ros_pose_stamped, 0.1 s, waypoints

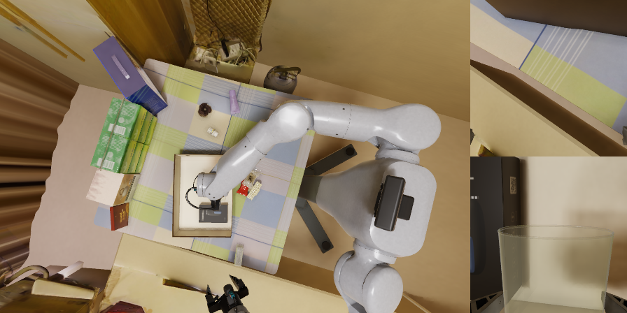R 433 134 106, -4 18 -98, 27 -95 -18, 51. L 328 429 212, 46 -14 -88, -79 -52 -33, 83. Camera 384 30 1134, 2 -6 -100, -96 -28 0
right_pose: {position: {x: 0.4330, y: 0.1344, z: 0.1064}, orientation: {x: -0.987, y: -0.135, z: 0.008, w: 0.091}}
right_gripper: {position: 0.0508}
left_pose: {position: {x: 0.3283, y: 0.4293, z: 0.2124}, orientation: {x: -0.838, y: 0.486, z: -0.243, w: 0.058}}
left_gripper: {position: 0.0826}

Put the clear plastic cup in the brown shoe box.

right_pose: {position: {x: 0.4293, y: 0.1332, z: 0.0491}, orientation: {x: -0.987, y: -0.136, z: 0.011, w: 0.088}}
right_gripper: {position: 0.0105}
left_pose: {position: {x: 0.3282, y: 0.4293, z: 0.2124}, orientation: {x: -0.838, y: 0.485, z: -0.244, w: 0.059}}
